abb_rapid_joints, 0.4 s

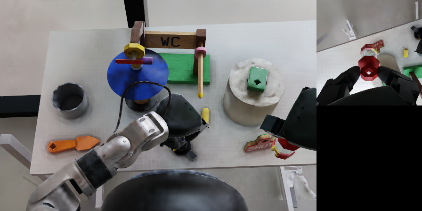R joints -53 -116 66 -26 -29 -28 -25, 227 -204 201, 25 -7 -97, 28 96 0, 28, tips -14 68 131, -15 104 129, -50 44 61. L joints -37 22 -49 3 56 1 -27, 275 -19 53, -23 -8 -97, 47 -88 -4, 14, tips 25 76 119, 29 96 125, 53 42 46. Camera -8 5 766, 46 3 -89, 1 -100 -3
T_ROB_R: MoveAbsJ [-52.7,-116.3,66.4,-25.6,-29.4,-28.2,-25.2], vmax, fine, tool0;
T_ROB_R: g_MoveTo 28.2;
T_ROB_R: Set_thumb [-14.2,67.8,131.2];
T_ROB_R: Set_index [-14.9,104.4,128.8];
T_ROB_R: Set_middle [-50.0,43.9,61.3];
T_ROB_L: MoveAbsJ [-37.3,22.3,-49.1,2.6,55.6,0.8,-26.6], vmax, fine, tool0;
T_ROB_L: g_MoveTo 14.4;
T_ROB_L: Set_thumb [24.5,75.7,119.4];
T_ROB_L: Set_index [28.6,96.4,124.8];
T_ROB_L: Set_middle [52.8,41.5,46.1];

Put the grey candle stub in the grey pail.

T_ROB_R: g_MoveTo 0.0;
T_ROB_R: Set_thumb [-14.2,68.1,131.0];
T_ROB_R: Set_index [-14.9,104.6,128.8];
T_ROB_L: MoveAbsJ [-35.4,27.2,-43.1,-22.0,59.9,15.3,-46.3], vmax, fine, tool0;
T_ROB_L: g_MoveTo 0.0;
T_ROB_L: Set_index [28.6,96.5,124.8];
